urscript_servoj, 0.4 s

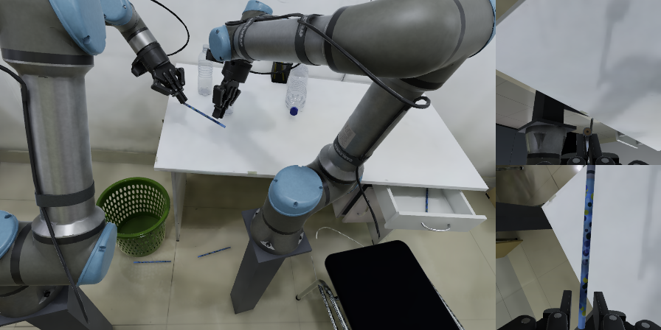R joints -72 -86 -122 -77 118 -26, 342 -202 879, -32 38 -87, 56 -66 -50, 22. L joints -103 -119 -85 -103 52 -40, 436 -107 870, -58 -49 -65, 64 -77 0, 6. Camera -332 0 1478, 58 -29 -76, -28 -95 15
servoj([-1.2578, -1.4989, -2.1254, -1.3368, 2.0559, -0.4602]) # right
rq_move(190) # right
servoj([-1.8032, -2.0840, -1.4815, -1.7986, 0.9024, -0.6945]) # left
rq_move(238) # left

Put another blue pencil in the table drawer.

servoj([-1.2387, -1.5077, -2.1713, -1.2746, 2.0607, -0.4387]) # right
rq_move(197) # right
rq_move(255) # left
